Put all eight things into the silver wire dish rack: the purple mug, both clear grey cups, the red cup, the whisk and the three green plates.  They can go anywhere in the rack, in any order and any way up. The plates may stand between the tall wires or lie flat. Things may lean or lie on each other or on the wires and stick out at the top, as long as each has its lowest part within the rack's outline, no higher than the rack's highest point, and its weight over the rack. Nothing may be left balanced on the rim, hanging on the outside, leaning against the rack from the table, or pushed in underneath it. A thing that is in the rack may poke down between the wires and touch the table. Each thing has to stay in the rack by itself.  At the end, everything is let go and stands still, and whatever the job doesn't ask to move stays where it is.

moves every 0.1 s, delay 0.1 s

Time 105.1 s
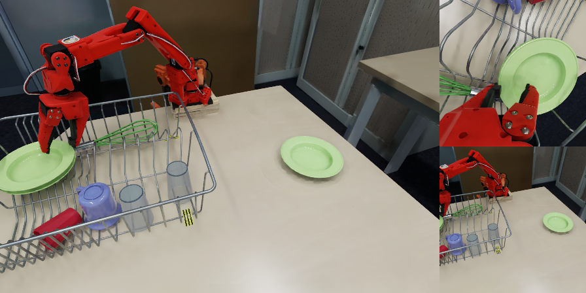C541 R432577338485597484571522567030

R526483496502488499500
R532485493502484500500
R535488492502483499500
R535490491502484499500
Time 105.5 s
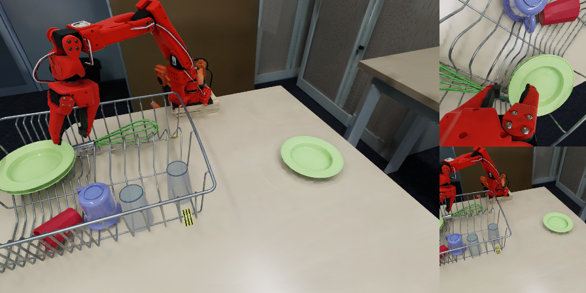C541 R441570337488598484562520576030

R536491492502484499506
R536491493502483499506
R536491494502483500508
R536492495502484500505
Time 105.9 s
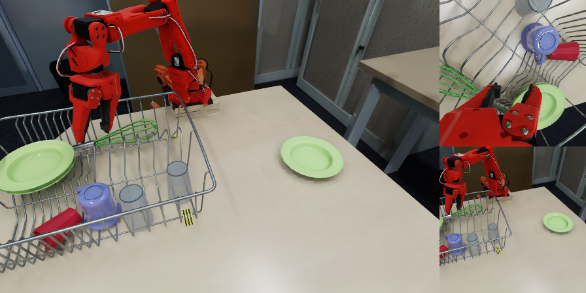C541 R454566334492598483545519587035

R536493496502484499500
R537493497502484500500
R537493498502483500500
R537493499502484500500
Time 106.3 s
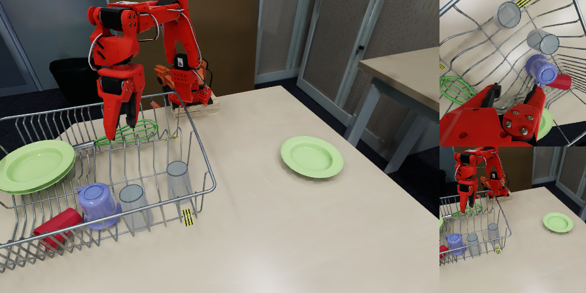C541 R468562332495598483526518595038

R537494501502485500500
R537495501501485500500
R536498503501485500500
R536500505502485500500
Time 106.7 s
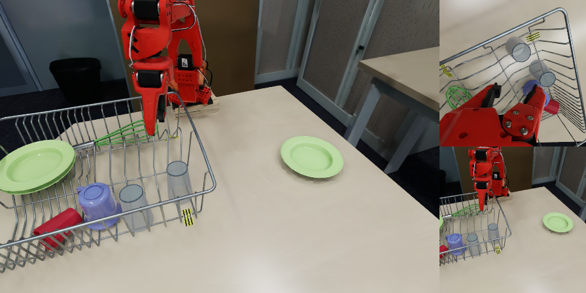C541 R482559332499599483505517598038

R537502505502485500500
R537503504500484500500
R536506507500484500500
R536508510501484500500
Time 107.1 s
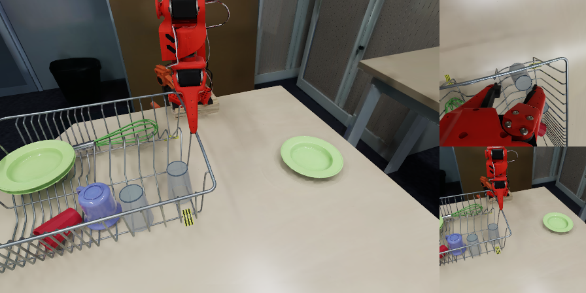C541 R495560334503599486484515598038

R535511512501485500500
R534512512501485500500
R533515514502484501500
R532517515502484501500
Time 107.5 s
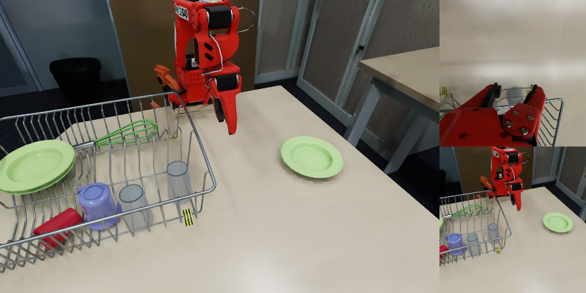C541 R509563337505599487464514592038

R531518517503485501500
R530518517502485501500
R529519518502484501500
R528518519502484502500
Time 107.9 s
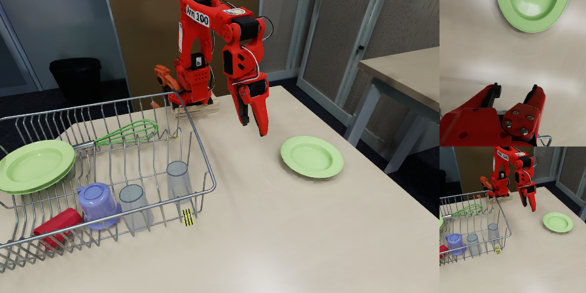C541 R521569343508599488446514583038

R528518520502485502500
R527518520501485501500
R516512514501490501500
R514511512501491501500
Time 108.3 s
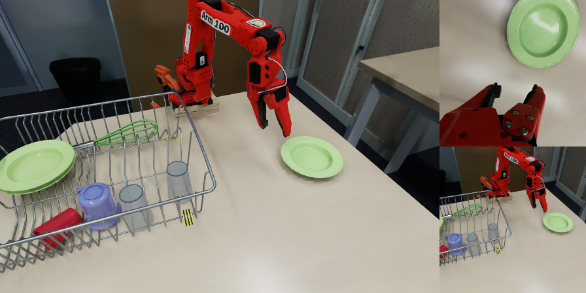C541 R531574349509599490431514571038

R517512513500489501500
R518511514500488501500
R510507509500493501500
R509506507500494500500
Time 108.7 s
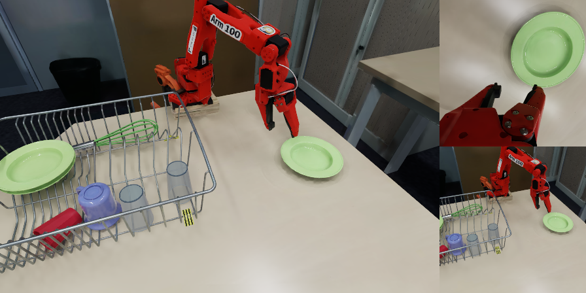C541 R536578353509599492424512564038

R509508508500494500500
R509508509500493501500
R508507508500494501500
R507506507500494500500
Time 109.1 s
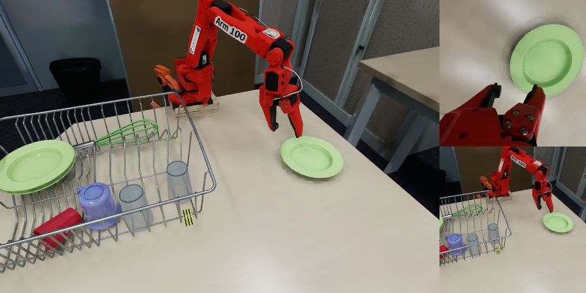C541 R538580355509599493420511559038

R505504505500496500500
R504505504500497501500
R505508505500496501500
R505508506500496501500
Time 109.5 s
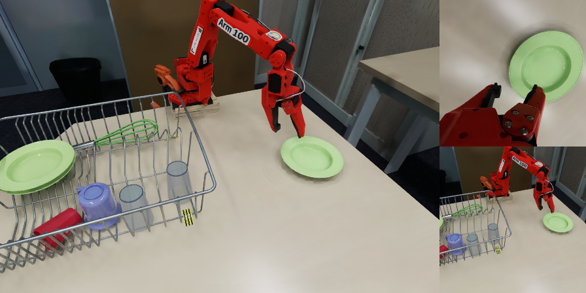C541 R540581356509599493418512557038

R504505505500496500500
R502504504
R501503503
R502502503
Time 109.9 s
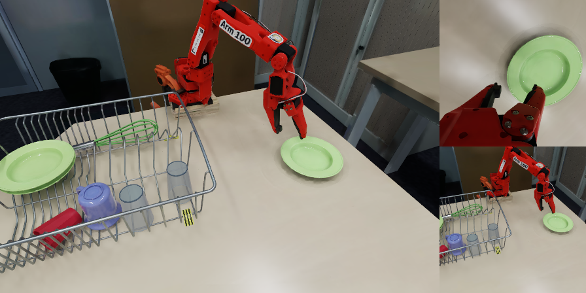C541 R541582356510599492418513555038

R502501503
R502502503
R501502503
R501502503
R501502503
R501503503
R501502503
R501502504
R501503504
R501502503
R501509502501499502500
R500517501502499504500
R501519501502499504500
R502517501502499503500
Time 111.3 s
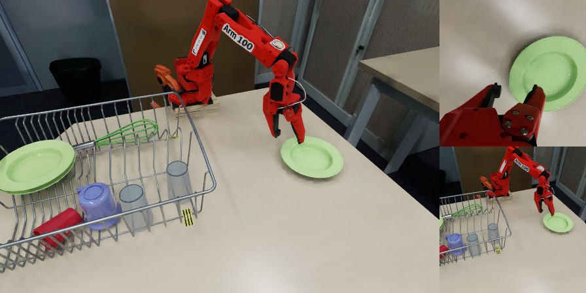C541 R541586356507600495417509555038

R501515501
R501514501501499502500
R502510501501499502489
R503506500502499503489
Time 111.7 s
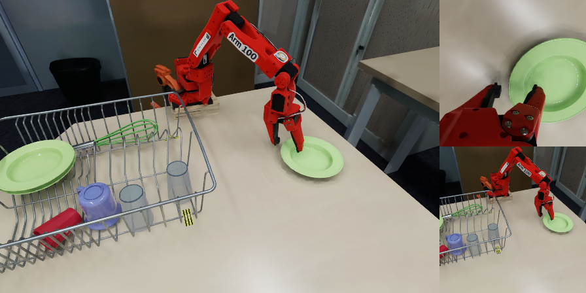C541 R541591356504600496417506555037

R502503501501499502465
R500502502501499501471
R499503502501499501480
R500502503501499501480
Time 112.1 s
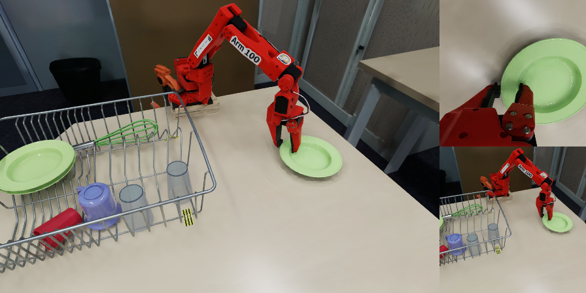C541 R542591355505600496417506555022

R499502503501499501480
R497496500500500500490
R498488496499502498490
R496482495499503498490
R494479493499504498490
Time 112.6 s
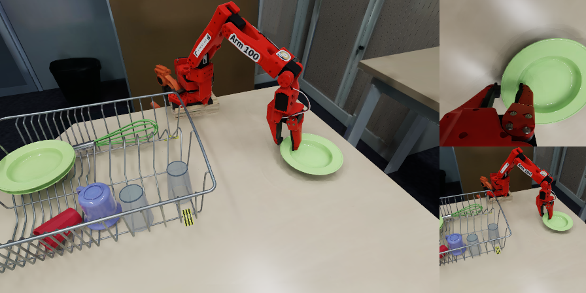C541 R542588354506600495417507556022

R495476493498503498490
R497472493498503497490
R498483496498502498490
R501493497
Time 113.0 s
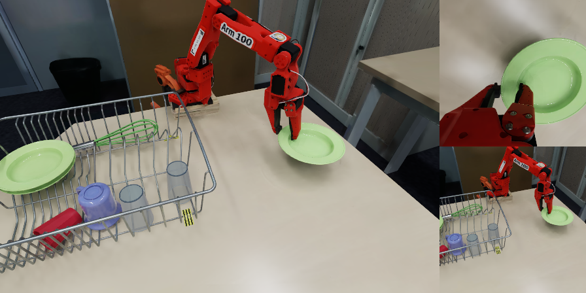C541 R540580352507600494420509560022

hold
hold
R495499494501503501490
R490498488502506503490
R486493481502509503490
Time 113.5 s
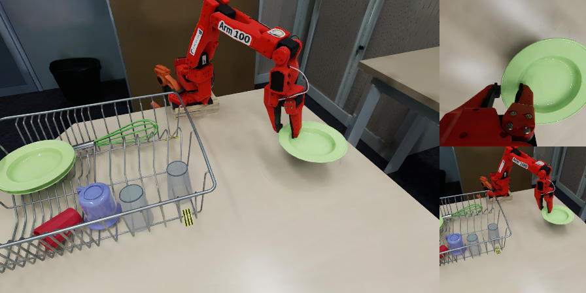C541 R539578350507600493422510562022

R483489476502512502490
R481487474501514500490
R479488475500514500490
R477489477499514499490
